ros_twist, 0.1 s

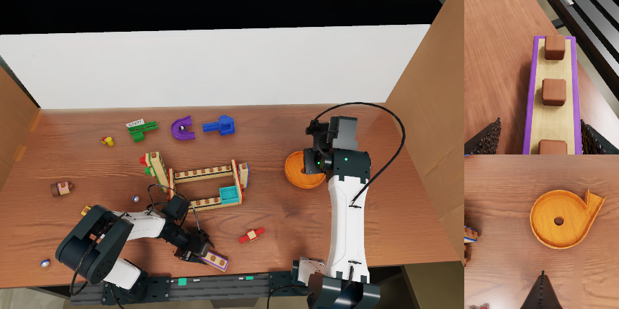R 281 -283 299, 59 -2 -80, 7 -99 8, 0. L 102 41 22, -32 -71 -63, -90 43 -4, 57. Camera -150 -30 964, 56 -2 -83, -4 -100 0

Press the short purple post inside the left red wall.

right_twist: {linear: {x: 0.000, y: 0.000, z: 0.000}, angular: {x: -0.05, y: 0.02, z: 0.00}}
right_gripper: {position: 0.000}
left_twist: {linear: {x: -0.003, y: 0.000, z: -0.003}, angular: {x: -0.01, y: 0.02, z: -0.02}}
left_gripper: {position: 0.057}
